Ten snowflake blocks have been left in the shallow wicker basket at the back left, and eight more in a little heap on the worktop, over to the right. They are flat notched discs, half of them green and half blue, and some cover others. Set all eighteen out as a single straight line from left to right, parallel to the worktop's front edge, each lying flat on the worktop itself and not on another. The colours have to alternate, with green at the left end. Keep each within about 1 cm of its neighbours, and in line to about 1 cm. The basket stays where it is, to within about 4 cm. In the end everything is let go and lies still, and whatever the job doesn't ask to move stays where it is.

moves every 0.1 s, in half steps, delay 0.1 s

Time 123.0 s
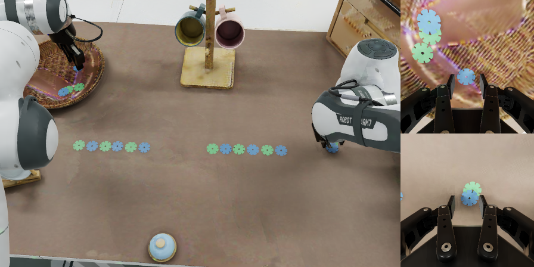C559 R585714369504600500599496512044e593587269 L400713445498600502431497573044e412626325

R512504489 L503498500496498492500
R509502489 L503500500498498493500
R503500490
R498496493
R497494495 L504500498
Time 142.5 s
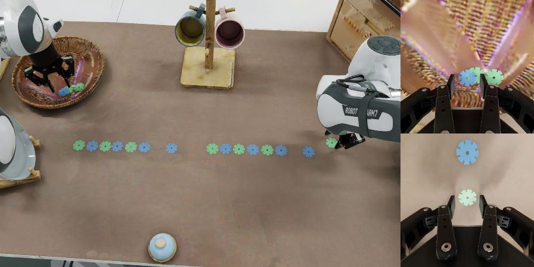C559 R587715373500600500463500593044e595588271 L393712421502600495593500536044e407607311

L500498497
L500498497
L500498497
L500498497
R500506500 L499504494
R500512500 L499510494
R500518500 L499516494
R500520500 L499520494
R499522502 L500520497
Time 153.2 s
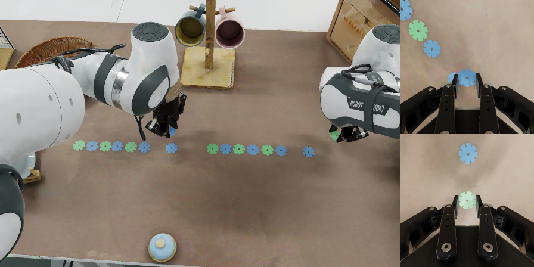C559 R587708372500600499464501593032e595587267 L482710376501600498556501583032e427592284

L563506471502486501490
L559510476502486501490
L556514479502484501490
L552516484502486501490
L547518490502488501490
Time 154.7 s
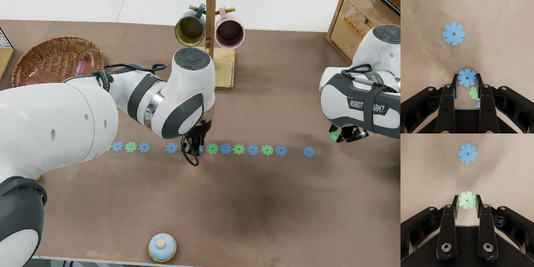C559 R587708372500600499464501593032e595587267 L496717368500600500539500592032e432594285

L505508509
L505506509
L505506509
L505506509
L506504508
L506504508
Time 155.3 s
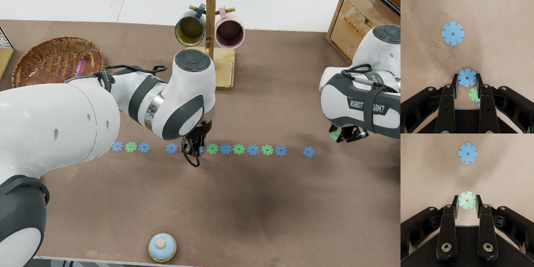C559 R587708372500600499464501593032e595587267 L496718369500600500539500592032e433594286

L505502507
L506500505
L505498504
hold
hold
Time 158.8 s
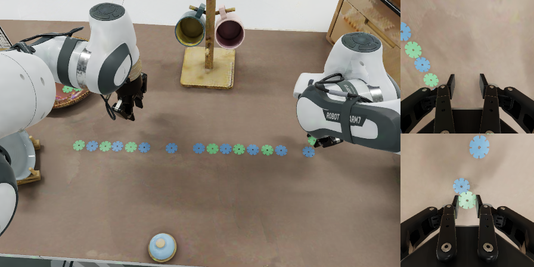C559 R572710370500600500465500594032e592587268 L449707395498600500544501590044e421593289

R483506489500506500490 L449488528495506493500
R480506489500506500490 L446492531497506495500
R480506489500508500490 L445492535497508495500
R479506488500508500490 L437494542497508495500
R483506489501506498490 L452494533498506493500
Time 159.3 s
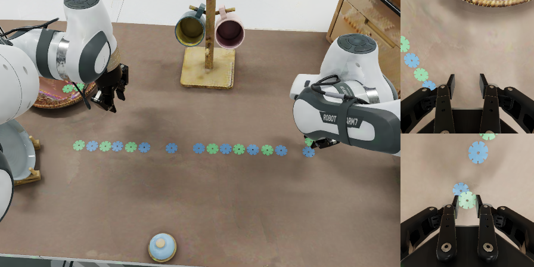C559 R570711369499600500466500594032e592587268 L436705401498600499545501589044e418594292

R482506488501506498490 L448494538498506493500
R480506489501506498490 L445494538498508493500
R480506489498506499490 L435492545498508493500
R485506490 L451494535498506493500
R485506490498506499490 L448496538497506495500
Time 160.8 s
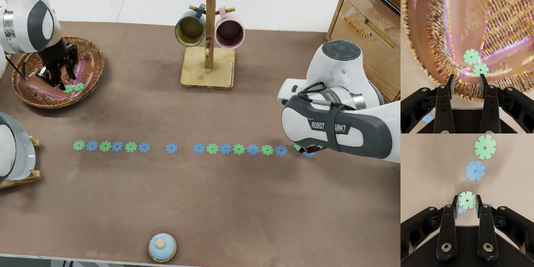C559 R563713368499600499468500595032e590588269 L400705419498600497549503587044e410602306

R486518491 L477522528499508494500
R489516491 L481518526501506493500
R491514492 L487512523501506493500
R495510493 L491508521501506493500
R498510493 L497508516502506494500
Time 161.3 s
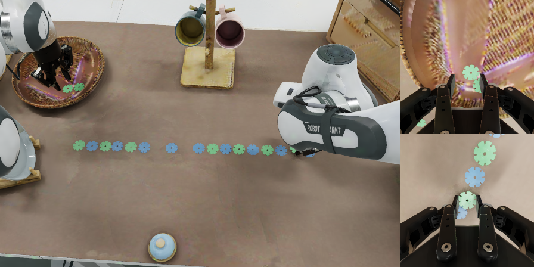C559 R561716367499600499468500595032e590588270 L395709422499600497550503587044e409606310

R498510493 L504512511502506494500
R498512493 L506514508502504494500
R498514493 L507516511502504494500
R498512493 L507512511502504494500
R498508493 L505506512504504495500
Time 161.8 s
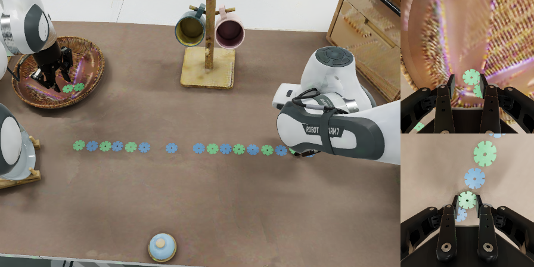C559 R561717367499600499468500595032e590588271 L394712422499600495550504586044e408607311

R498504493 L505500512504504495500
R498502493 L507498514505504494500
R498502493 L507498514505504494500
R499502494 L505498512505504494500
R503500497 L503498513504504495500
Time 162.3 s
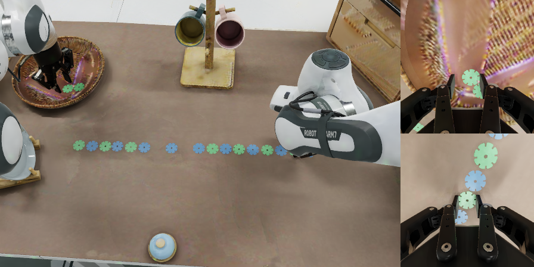C559 R560718367500600499469501595032e590589271 L395712423501600496551503586044e408608312

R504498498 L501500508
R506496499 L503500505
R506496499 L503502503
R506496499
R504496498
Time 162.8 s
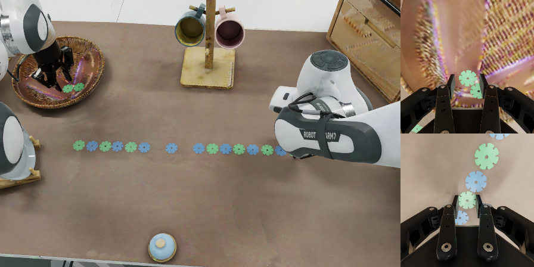C559 R561718367500600500470501595032e590588271 L395712424502600497552501585044e409608312

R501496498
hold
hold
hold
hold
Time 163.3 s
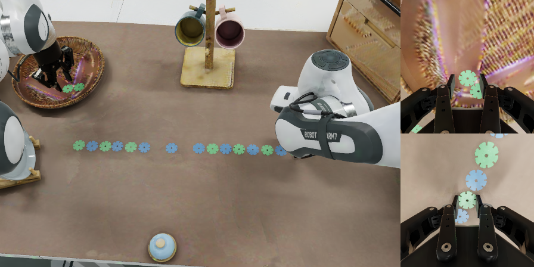C559 R561718366501600500470500595032e590588271 L395712424502600497552501585044e409608312

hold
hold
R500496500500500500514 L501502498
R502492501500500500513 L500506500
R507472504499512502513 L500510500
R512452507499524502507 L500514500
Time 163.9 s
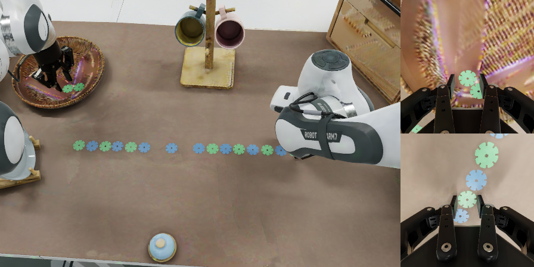C559 R561717367501600500470500596045e590588270 L395713424502600497552502585044e409608312

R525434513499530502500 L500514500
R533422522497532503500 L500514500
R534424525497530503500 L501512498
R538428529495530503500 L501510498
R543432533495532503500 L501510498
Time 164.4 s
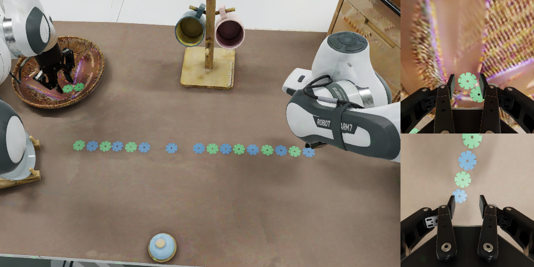C559 R568705370502600502487498599044e591586265 L395715424502600497552502586044e409609313

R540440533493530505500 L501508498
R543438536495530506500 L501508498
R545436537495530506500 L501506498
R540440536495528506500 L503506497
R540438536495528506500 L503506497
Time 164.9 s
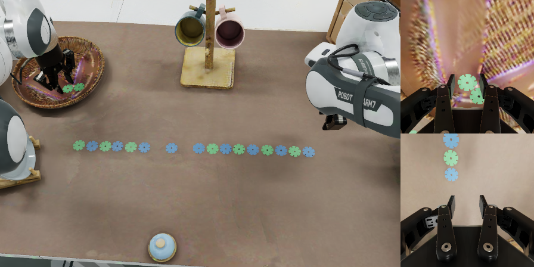C559 R580692377502600502506498600044e593586264 L395716424501600497552502586044e409609313

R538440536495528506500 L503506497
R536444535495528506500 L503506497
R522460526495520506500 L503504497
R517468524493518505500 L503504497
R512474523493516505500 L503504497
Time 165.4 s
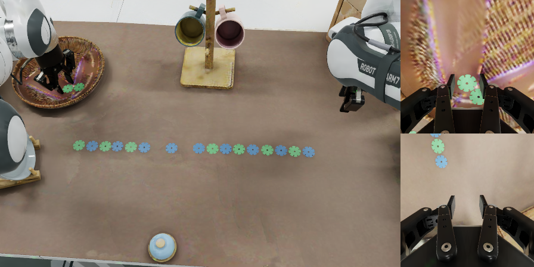C559 R587682381502600502519497598044e594586264 L395716424502600497552502586044e409609314

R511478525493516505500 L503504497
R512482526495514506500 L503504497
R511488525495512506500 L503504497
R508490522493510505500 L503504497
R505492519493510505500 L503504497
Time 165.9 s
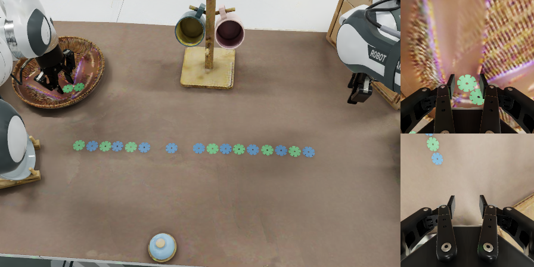C559 R590678383502600502524497597044e595586264 L395716424502600497552502586044e409609314

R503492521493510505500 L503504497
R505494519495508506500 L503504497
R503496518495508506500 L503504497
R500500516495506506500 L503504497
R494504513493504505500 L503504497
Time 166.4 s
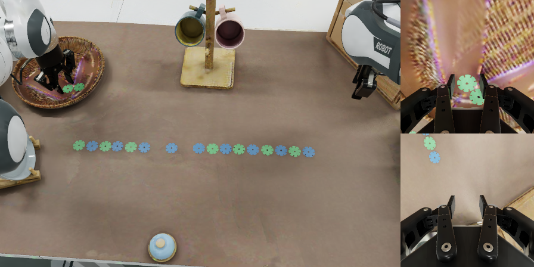C559 R592676385502600503528497596044e595586265 L395716424502600497552502586044e409609314

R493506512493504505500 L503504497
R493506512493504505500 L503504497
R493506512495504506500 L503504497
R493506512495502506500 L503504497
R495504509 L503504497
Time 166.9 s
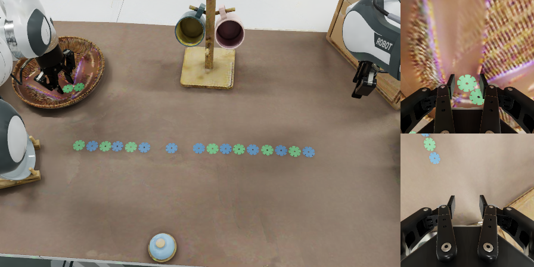C559 R592676385501600501529499596044e596587267 L395716424502600497552502586044e409609314

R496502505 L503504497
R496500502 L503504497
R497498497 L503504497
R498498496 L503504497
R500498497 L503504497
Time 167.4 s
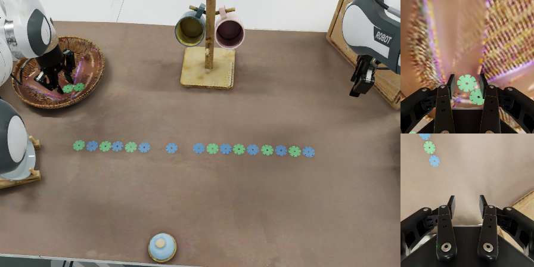C559 R591677387500600499530501596044e596587269 L395716424502600497552501586044e409609313

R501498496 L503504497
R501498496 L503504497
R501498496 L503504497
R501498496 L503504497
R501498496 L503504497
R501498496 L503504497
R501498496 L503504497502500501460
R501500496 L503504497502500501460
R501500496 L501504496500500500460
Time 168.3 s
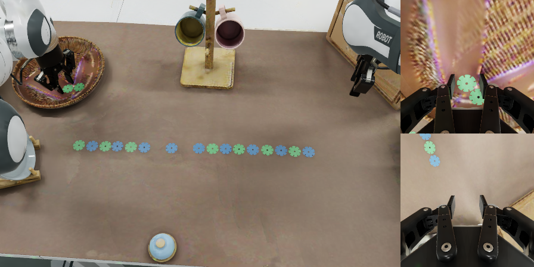C559 R591676386500600500529501596044e596587269 L395716425501600499552500585032e409609313

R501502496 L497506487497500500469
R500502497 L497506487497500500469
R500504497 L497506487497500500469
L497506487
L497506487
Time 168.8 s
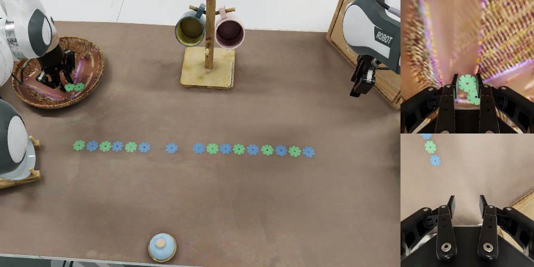C559 R591676386500600499529501596044e596587269 L395716425501600499552500585032e409609313

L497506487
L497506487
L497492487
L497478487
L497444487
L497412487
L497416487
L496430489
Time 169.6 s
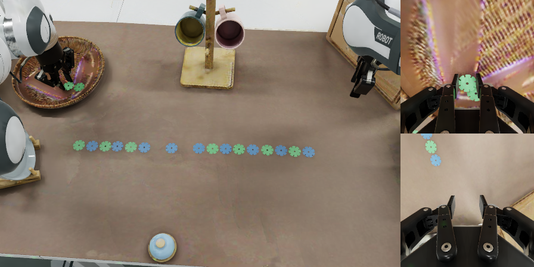C559 R591676386500600499529501596044e596587268 L396711425502600499552499585032e409608312

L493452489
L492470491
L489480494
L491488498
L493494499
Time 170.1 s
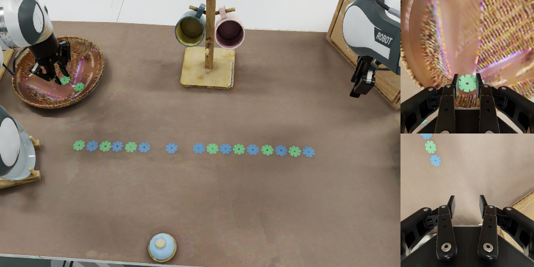C559 R591676386500600499529501596044e596587268 L396705424502600498552501585032e409606310

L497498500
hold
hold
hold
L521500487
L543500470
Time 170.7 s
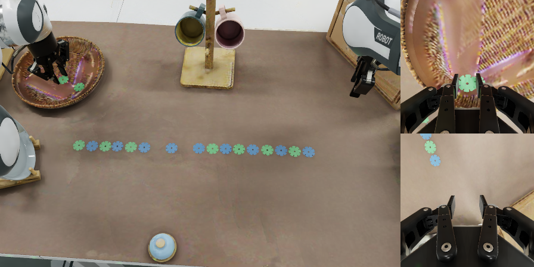C559 R591676386500600500529501596044e596587268 L395705424501600498552501585032e409605309

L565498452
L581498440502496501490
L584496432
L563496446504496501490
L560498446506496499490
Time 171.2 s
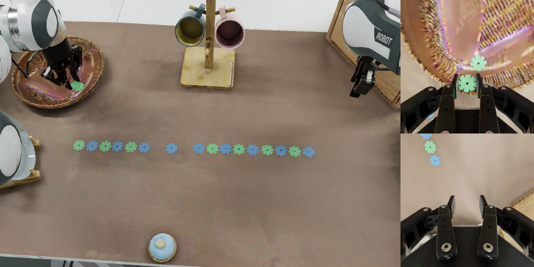C559 R591676386500600500529501596044e596587268 L409704415500600495551504586032e413601304

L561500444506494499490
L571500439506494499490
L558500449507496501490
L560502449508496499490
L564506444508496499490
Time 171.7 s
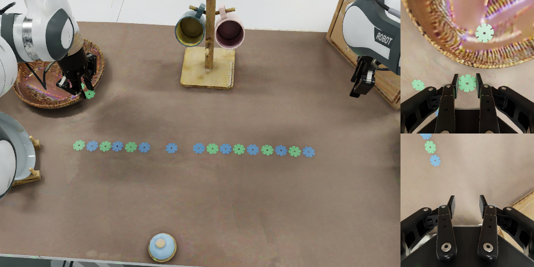C559 R591676386500600500529501596044e596587268 L420704406500600495549504587032e415596297

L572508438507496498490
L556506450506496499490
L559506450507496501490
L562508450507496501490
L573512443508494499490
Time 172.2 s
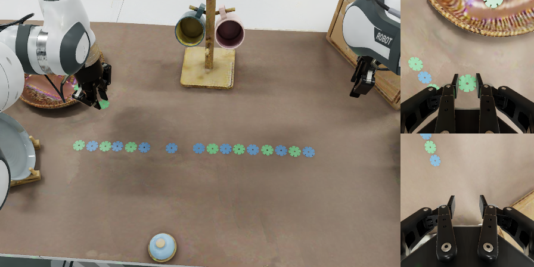C559 R591676386500600500529501596044e596587268 L432705398500600496547504588032e417593291

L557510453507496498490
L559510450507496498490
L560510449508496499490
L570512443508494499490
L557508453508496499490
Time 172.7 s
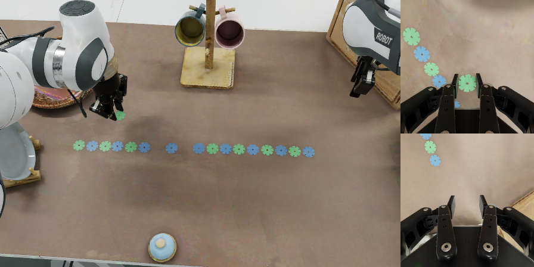C559 R591676386500600500529501596044e596587268 L443707390500600496545504589032e418591286

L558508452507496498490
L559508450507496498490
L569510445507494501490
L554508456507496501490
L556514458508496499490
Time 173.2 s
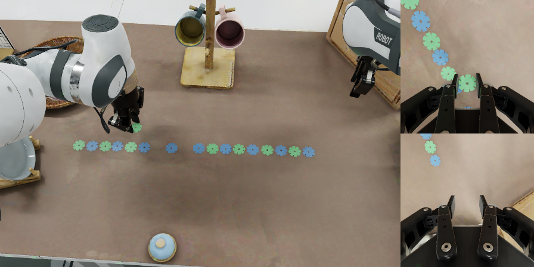C559 R591676386500600500529501596044e596587268 L455709381499600496543504590032e420589282

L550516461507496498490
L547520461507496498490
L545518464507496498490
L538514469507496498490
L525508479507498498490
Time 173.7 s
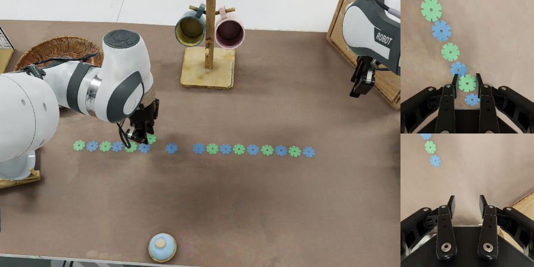C559 R591676386500600500529501596044e596587268 L464712374499600496541504591032e422589280

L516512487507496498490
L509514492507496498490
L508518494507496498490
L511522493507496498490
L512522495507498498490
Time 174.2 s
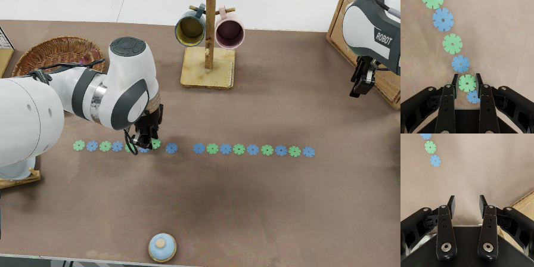C559 R591676386500600500529501596044e596587268 L465714372499600497539503592032e422589280

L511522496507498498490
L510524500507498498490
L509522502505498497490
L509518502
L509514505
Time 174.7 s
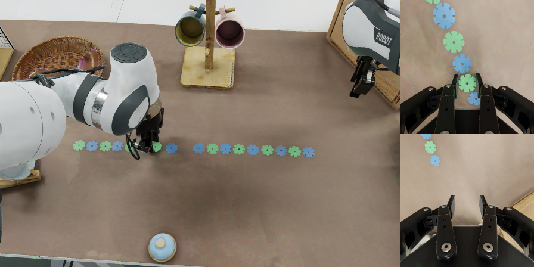C559 R591676386500600500529501596044e596587268 L465716371499600498539503592032e422589280

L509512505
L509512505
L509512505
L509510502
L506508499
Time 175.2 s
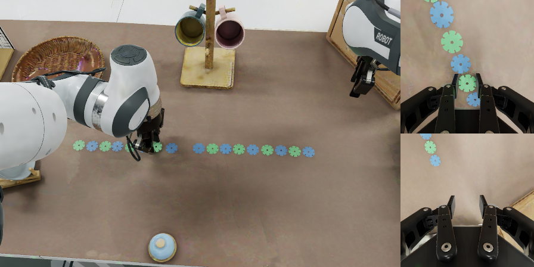C559 R591676386500600500529501596044e596587268 L466717372500600499539501592032e422589280

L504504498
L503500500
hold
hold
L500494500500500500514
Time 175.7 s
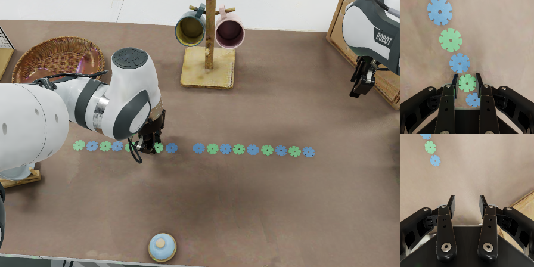C559 R591676386500600500529501596044e596587268 L466718372500600500539500592032e423589281

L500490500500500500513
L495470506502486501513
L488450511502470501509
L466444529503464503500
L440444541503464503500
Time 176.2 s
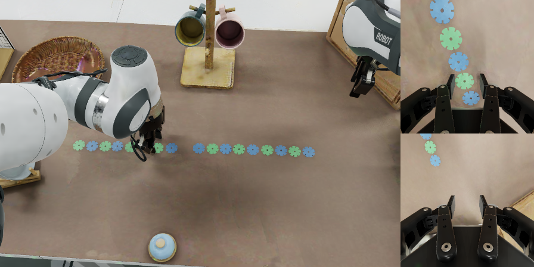C559 R591676386500600500529501596044e596587268 L466715374501600502528498596044e422589280

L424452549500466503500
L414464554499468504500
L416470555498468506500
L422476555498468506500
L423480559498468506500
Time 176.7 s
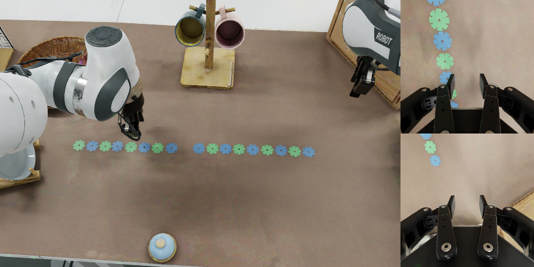C559 R591677386500600500529501596044e596587268 L452708385501600505504495600044e419589281

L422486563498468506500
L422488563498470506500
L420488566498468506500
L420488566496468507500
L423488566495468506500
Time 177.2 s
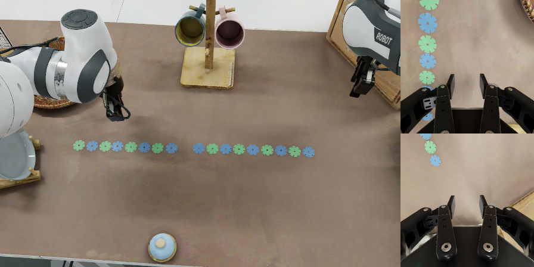C559 R591676386500600500529501596044e596587268 L440706395500600507485493599044e418590285

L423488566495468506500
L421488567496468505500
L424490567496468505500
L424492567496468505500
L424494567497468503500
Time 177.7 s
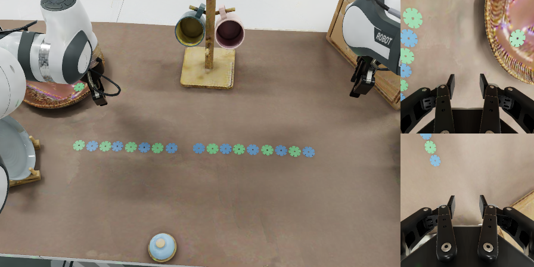C559 R591677386500600500529501596044e596587268 L426704407497600508464492593044e417593292

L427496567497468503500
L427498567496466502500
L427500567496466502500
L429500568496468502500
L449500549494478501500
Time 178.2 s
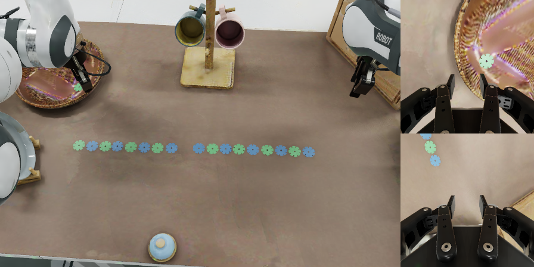C559 R591677386500600500529501596044e596587268 L412704419495599509446490583044e416598299

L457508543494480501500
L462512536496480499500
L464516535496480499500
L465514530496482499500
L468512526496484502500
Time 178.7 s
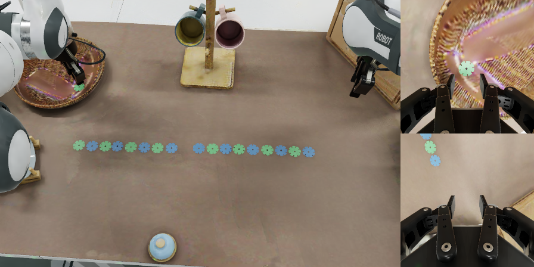C559 R591677386500600500529501596044e596587268 L405706426494599509436489576044e416603306

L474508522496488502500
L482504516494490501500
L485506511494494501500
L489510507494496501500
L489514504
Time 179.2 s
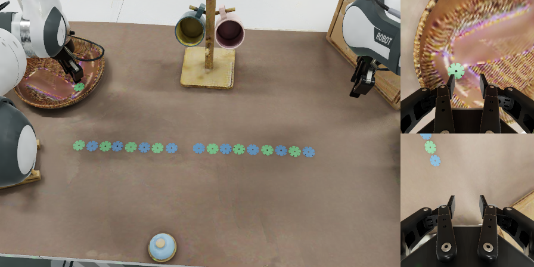C559 R591677386500600500529501596044e596587268 L402709428493599509432489572044e416606309

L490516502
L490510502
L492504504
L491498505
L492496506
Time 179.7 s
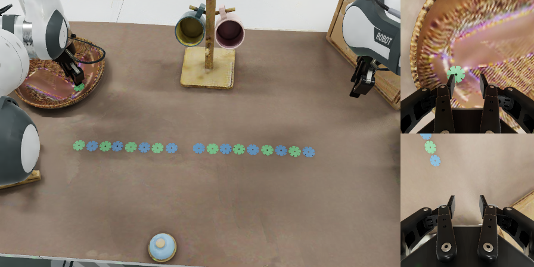C559 R591677386500600500529501596044e596587268 L402711429493599508431489572044e416607310

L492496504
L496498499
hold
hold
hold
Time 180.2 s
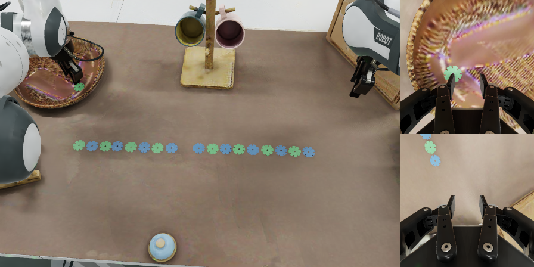C559 R591677386500600500529501596044e596587268 L401711429493600507431490571044e416607311

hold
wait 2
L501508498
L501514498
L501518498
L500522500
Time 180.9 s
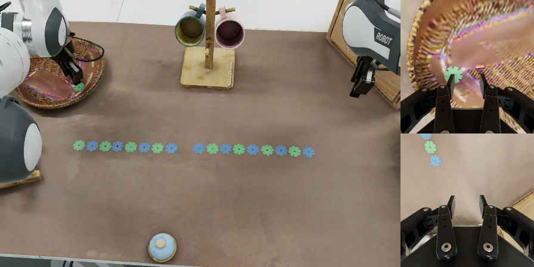C559 R591677386500600500529501596044e596587268 L401712428493600506431491572044e416608311

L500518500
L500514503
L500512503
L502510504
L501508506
